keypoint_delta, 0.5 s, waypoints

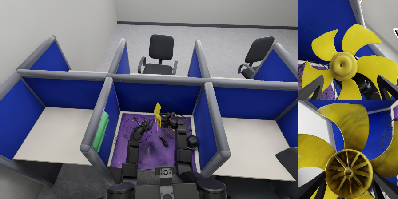R 77 1033 691, -92 -5 39, -12 98 -16, 68. L 13 1018 655, 71 -13 69, 32 -82 -48, 86. Camera 1304, 0 76 65, 100 0 0

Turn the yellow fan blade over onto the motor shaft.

R488503498503512490501430500 L497499501503505498500503499
